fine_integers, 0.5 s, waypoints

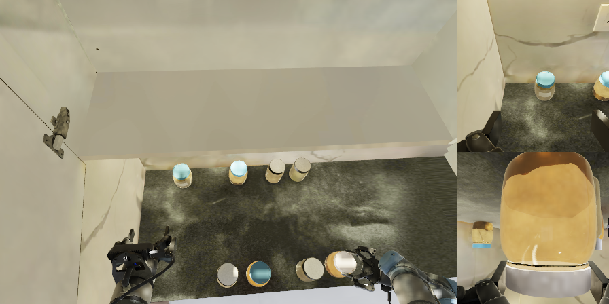R 282 -439 131, 38 86 -35, -92 40 -1, 76. L 371 203 419, 84 1 -55, 1 -100 0, 87. Camera 194 27 1109, 51 -7 -86, -7 -100 3
28200,-43950,13114,-11048,16711,7582,7589,37055,20311,41885,-27581,-190,-14900,8705

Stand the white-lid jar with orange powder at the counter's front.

27399,-44529,10418,-10703,16723,7534,6043,37056,20310,41888,-27581,-191,-14900,8709
